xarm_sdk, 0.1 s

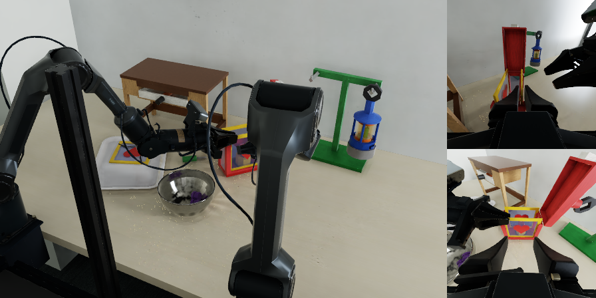R 407 -130 135, 58 62 -53, 73 -69 -1, 49. L 425 -43 121, 74 -65 -17, -66 -75 0, 10. Camera -442 -448 706, 75 37 -54, 44 -90 0
right.set_servo_cartesian([407.0, -129.6, 135.4, -179.3, -57.9, 46.2])
right.set_gripper_position(420)
left.set_servo_cartesian([425.4, -43.0, 120.7, 179.4, -80.1, -40.6])
left.set_gripper_position(85)

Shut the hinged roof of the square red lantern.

right.set_servo_cartesian([407.0, -129.8, 135.3, -179.4, -57.8, 46.2])
right.set_gripper_position(425)
left.set_servo_cartesian([427.5, -43.8, 149.8, 178.7, -80.3, -40.2])
left.set_gripper_position(103)
